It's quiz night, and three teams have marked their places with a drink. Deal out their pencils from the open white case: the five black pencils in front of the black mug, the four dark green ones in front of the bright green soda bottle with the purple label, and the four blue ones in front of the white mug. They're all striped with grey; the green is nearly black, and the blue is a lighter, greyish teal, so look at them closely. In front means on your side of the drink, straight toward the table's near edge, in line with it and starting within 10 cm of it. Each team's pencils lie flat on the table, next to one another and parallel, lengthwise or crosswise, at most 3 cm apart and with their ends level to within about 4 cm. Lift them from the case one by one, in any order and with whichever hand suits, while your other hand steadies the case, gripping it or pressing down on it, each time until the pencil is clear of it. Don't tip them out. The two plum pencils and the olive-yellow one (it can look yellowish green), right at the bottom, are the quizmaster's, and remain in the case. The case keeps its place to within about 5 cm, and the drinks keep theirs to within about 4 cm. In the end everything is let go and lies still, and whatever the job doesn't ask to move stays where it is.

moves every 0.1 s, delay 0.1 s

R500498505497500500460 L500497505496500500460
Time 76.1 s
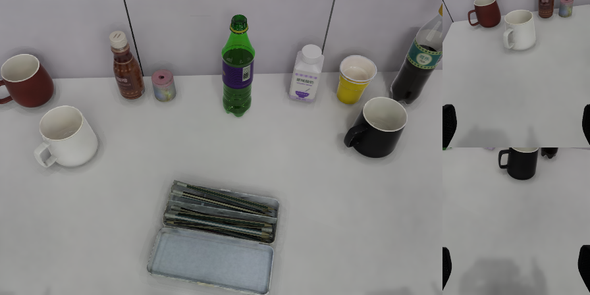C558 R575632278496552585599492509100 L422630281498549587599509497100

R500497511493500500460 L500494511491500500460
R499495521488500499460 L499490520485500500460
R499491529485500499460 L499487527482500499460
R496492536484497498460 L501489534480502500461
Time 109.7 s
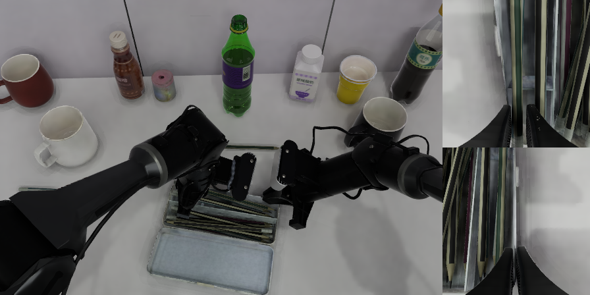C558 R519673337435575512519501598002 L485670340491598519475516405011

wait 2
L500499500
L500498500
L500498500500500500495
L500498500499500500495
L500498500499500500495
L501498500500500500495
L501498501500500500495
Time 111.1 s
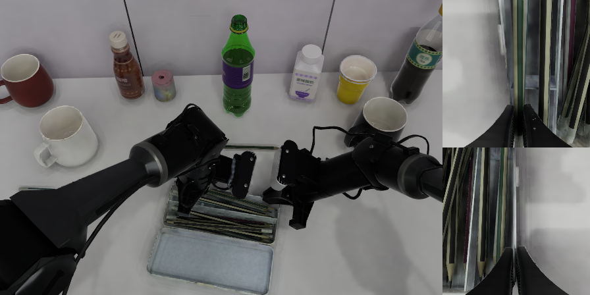C558 R519673337435575512519501598002 L485670341491598519475516404006

L497492495499500499500
L493491495498500497500
L489491496497500496500
L488493496496500495500
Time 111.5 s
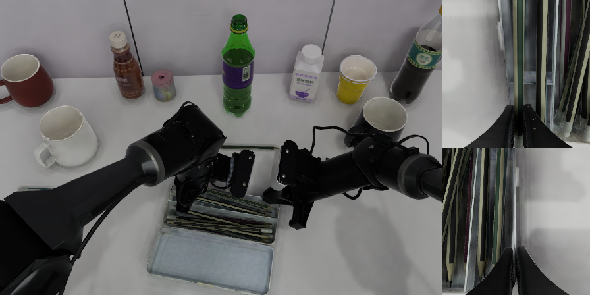C558 R519673337435575512519501598002 L484668340492598518476516404006

L488494497496500495500
L490495497497501495500
L495496497498501496500
L496496497497501495500
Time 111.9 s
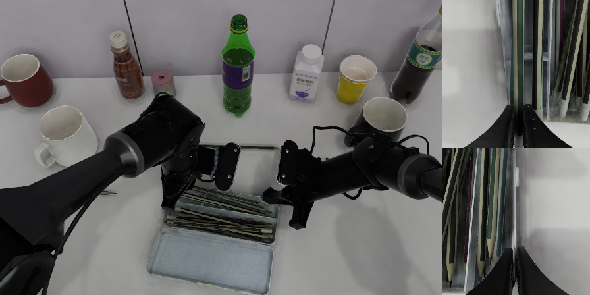C558 R519673337435575512519501598002 L479667340496599514477513404006

L495495497496500494500
L495494497495500493500
L496494497495500493500
L499495497497500495500
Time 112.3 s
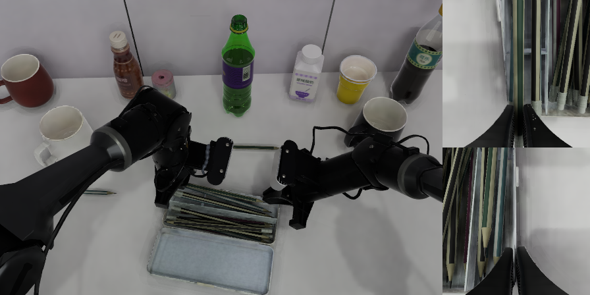C558 R519673337435575512519501598002 L478666341502599510477511403006

L500496496498500497500
L501496497
L501496497
L501496498
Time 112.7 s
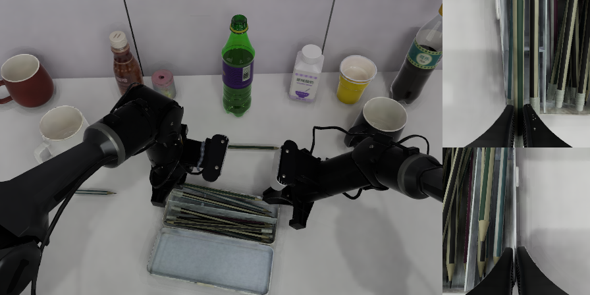C558 R519673337435575512519501598002 L478666340504600508478509403006

L501496498
L500497498
L500498499
hold
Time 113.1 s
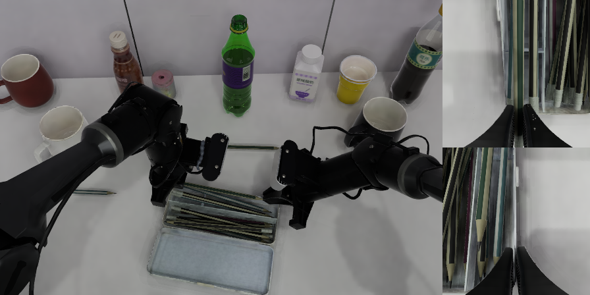C558 R519673337435575512519501598002 L478665340505600508478509403006

hold
hold
L500501510501499500500
L501501521503497500500
L505502534504495499500
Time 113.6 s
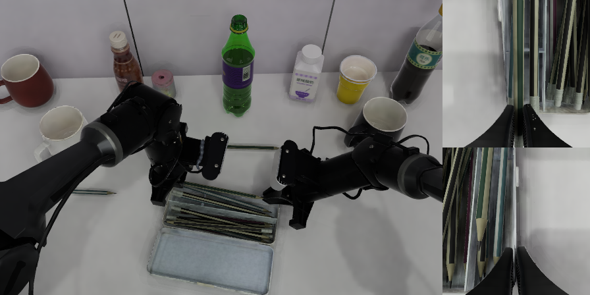C558 R519673337435575512519501598002 L478664341506599509478510403006

L507505541505493499500
L512508542506491500500
L516509541507490500500
L520512535507490500500
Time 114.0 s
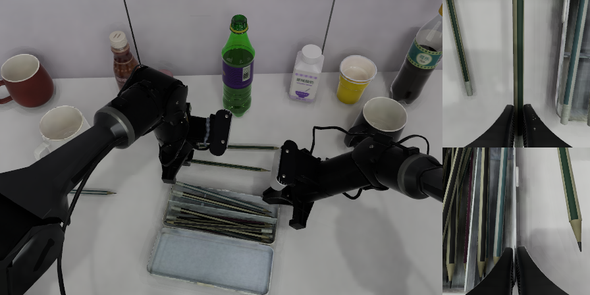C558 R519673337435575512519501598002 L481665354507599515486516402006

L522513528506491500500
L520512521505493500500
L514514514503495500500
L509516510502497501500
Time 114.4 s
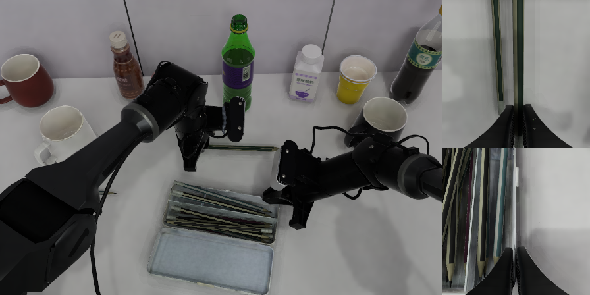C558 R519673337435575512519501598002 L487669362506598521495521402006

L506516507
L506514506
L506511506
L506507506
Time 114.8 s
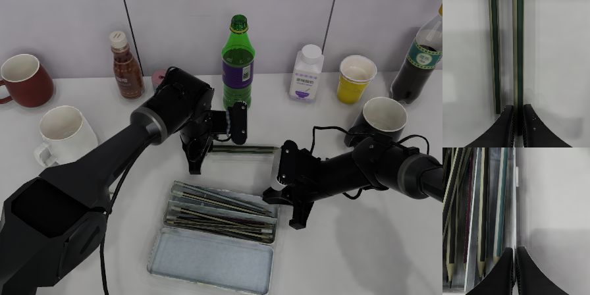C558 R519673337435575512519501598002 L487674363504598520497520402006

L505508505501499499500
L505509505
L504510505500499500500
L504508505
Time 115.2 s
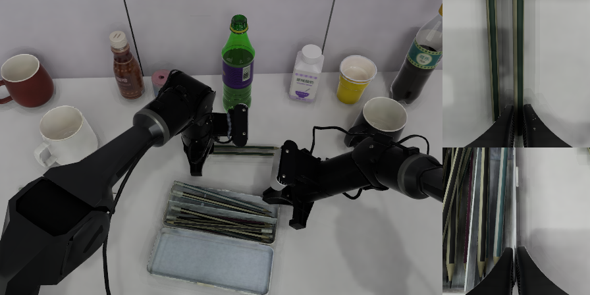C558 R519673337435575512519501598002 L488676363504598519497519402006

L504505504
L503503503
L503502503501499499514
L503502503501499500505
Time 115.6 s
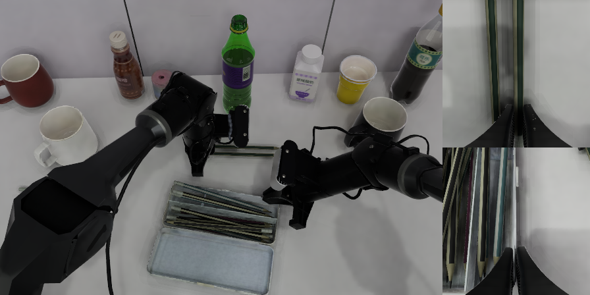C558 R519673337435575512519501598002 L488678364504598519497519402006

L502501503
L502501502
hold
hold
